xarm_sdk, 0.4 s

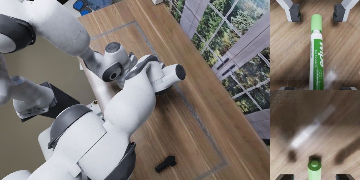R 590 23 29, -31 36 -88, -76 -65 0, 46. L 527 96 28, 19 -22 -96, -75 -66 1, 46. Camera 379 -216 855, 14 27 -95, 87 -48 0
right.set_servo_cartesian([590.4, 22.6, 29.1, -179.9, 28.1, -49.3])
right.set_gripper_position(496)
left.set_servo_cartesian([526.5, 96.1, 27.5, 179.6, -16.9, -48.9])
left.set_gripper_position(506)

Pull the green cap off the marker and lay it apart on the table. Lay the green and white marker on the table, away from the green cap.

right.set_servo_cartesian([590.4, 22.5, 18.5, -179.9, 28.0, -49.2])
right.set_gripper_position(494)
left.set_servo_cartesian([529.3, 93.6, 17.0, 179.7, -16.9, -48.9])
